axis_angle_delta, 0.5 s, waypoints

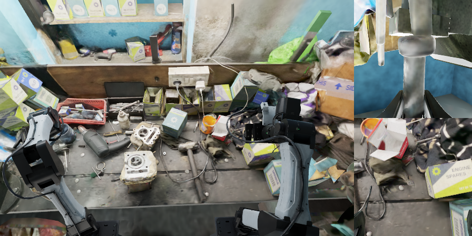R 276 -352 306, 49 1 -87, -1 -100 -1, 98. L 281 609 198, -42 86 -29, -88 -46 -8, 19. Camera -98 -24 965, 57 -3 -82, -3 -100 1

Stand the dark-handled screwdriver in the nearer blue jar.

right position: 0.0 0.0 0.0
left position: 0.4 0.1 -2.0; rotation: -0.19 0.98 -0.09 3.1; gripper: 3.7
